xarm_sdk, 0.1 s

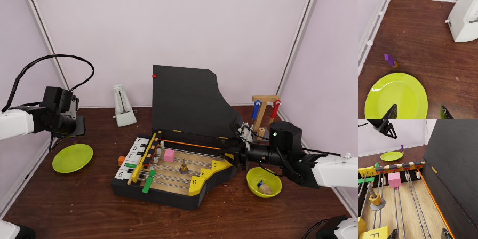R 265 -151 170, 46 85 -26, 88 -48 -1, 45. L 388 376 154, 67 13 -73, 17 -99 -3, 47. Camera -163 -8 630, 78 -1 -62, -2 -100 -1
right.set_servo_cartesian([265.1, -150.7, 170.0, -178.3, -75.1, 59.6])
right.set_gripper_position(404)
left.set_servo_cartesian([387.9, 376.1, 154.0, -178.0, -42.7, 8.3])
left.set_gripper_position(420)

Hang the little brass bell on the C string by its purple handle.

right.set_servo_cartesian([265.1, -150.6, 170.1, -178.3, -75.1, 59.6])
right.set_gripper_position(408)
left.set_servo_cartesian([410.2, 418.5, 131.8, -177.6, -43.8, 15.6])
left.set_gripper_position(423)
